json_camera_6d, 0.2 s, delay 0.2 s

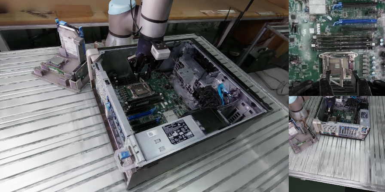R -5 -75 592, -15 65 74, -90 22 -38, 40. Camera 494, 16 -65 -74
{"arm": {"position": [-0.005, -0.075, 0.592], "rotation": [0.409, 0.725, -0.553, -0.899, 0.218, -0.379], "gripper": 0.040}}

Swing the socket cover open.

{"arm": {"position": [0.006, -0.068, 0.609], "rotation": [0.408, 0.725, -0.554, -0.900, 0.217, -0.378], "gripper": 0.040}}
